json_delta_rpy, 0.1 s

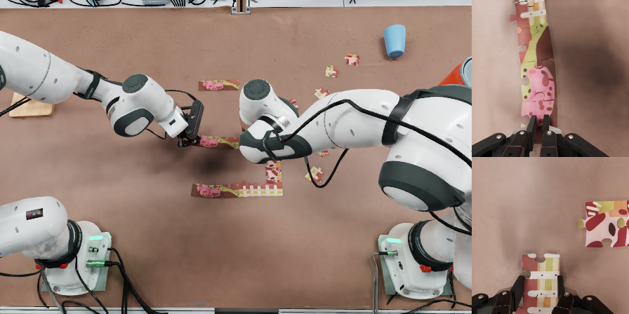R 356 -33 14, 0 0 -100, -100 1 0, 44. L 368 167 16, -5 -36 -93, -98 18 -1, 12. Camera -87 6 1038, 35 2 -94, 1 -100 -2

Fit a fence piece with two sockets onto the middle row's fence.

{"right": {"position": {"x": 1.7, "y": -0.6, "z": 0.7}, "rotation": {"roll": 0.0, "pitch": -0.2, "yaw": 0.0}, "grip": 0.37}, "left": {"grip": 0.14}}
